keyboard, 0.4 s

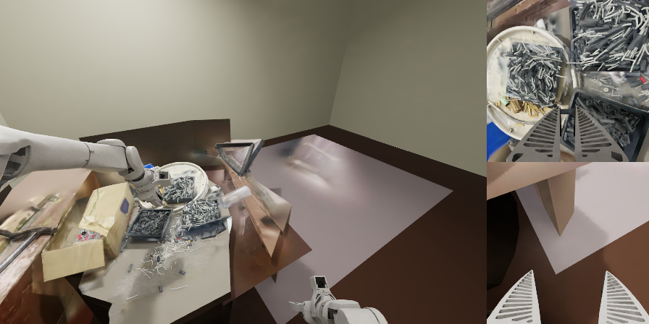R 242 850 390, -2 87 50, 100 2 0, 119. L -371 582 679, -2 89 46, 26 45 -86, 24. Base. Camera 698, 0 49 87, 100 0 0

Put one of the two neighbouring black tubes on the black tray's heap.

L> a51 f22 s32 k4 q14 l2 x4
